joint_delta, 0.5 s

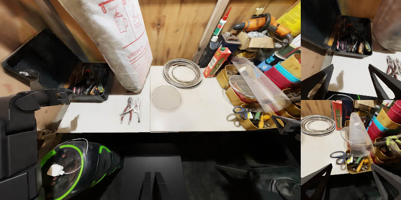R joints 43 34 -53 -111 -44 22 39, 333 -546 226, 81 -18 -56, -8 -98 19, 99. L joints -10 -32 28 115 38 -1 -71, 461 448 217, 71 9 -70, 12 -99 0, 88. Torso joints 20. Base. Camera 218 28 576, 50 -1 -87, -1 -100 0

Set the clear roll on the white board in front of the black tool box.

R500500500500500500500499 L237598705638611376640501 B500500500
